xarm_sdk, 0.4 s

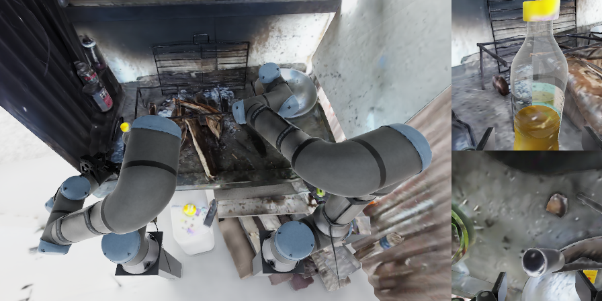R 573 -313 184, 22 -33 -92, 84 54 0, 72. L 365 374 157, 86 -40 -31, -43 -90 -6, 87. Camera -157 -43 1016, 53 -2 -85, -1 -100 1
right.set_servo_cartesian([572.6, -312.9, 183.5, 179.7, 23.2, 122.5])
right.set_gripper_position(697)
left.set_servo_cartesian([365.5, 374.5, 157.3, -169.5, -71.5, -35.7])
left.set_gripper_position(845)

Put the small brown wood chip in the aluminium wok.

right.set_servo_cartesian([534.5, -292.5, 110.5, 179.7, 34.6, 166.9])
right.set_gripper_position(590)
left.set_servo_cartesian([365.5, 374.4, 157.3, -169.5, -71.4, -35.7])
left.set_gripper_position(846)
